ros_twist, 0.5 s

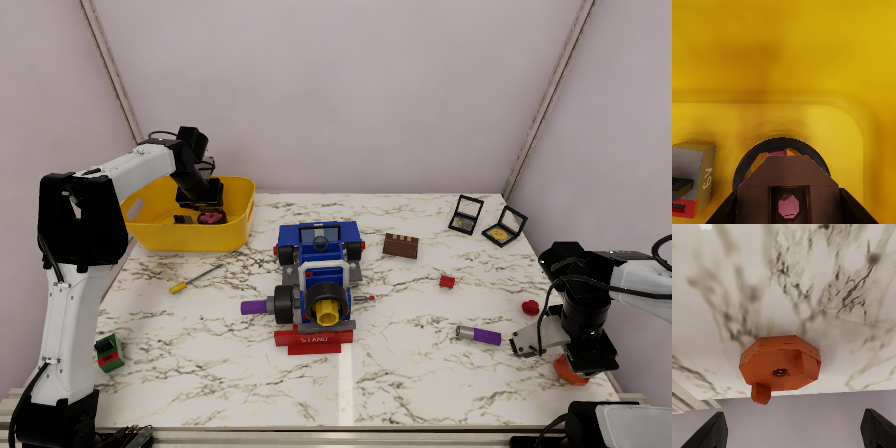R 160 -457 59, 1 -35 -94, 100 -5 3, 76. L 561 340 94, 45 0 -89, 2 -100 1, 58. Camera -161 -1 647, 76 0 -65, 0 -100 1

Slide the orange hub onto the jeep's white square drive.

right_twist: {linear: {x: 0.000, y: 0.000, z: 0.000}, angular: {x: 0.00, y: 0.00, z: 0.00}}
right_gripper: {position: 0.077}
left_twist: {linear: {x: 0.000, y: 0.000, z: 0.000}, angular: {x: 0.00, y: 0.00, z: 0.00}}
left_gripper: {position: 0.018}
